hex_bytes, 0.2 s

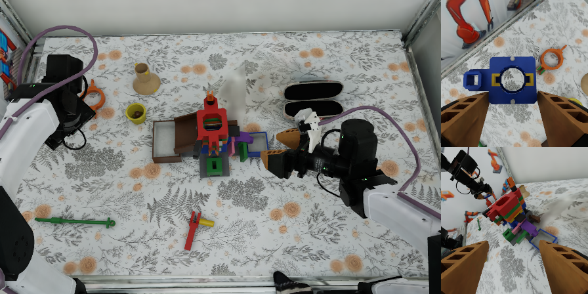R 111 705 324, -85 32 42, 53 44 73, 75. L -371 719 385, -42 87 26, 61 5 79, 68. Camera 845, -1 91 42, 100 1 0

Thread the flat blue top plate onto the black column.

8008008008008008003287AC89973972480598C66A
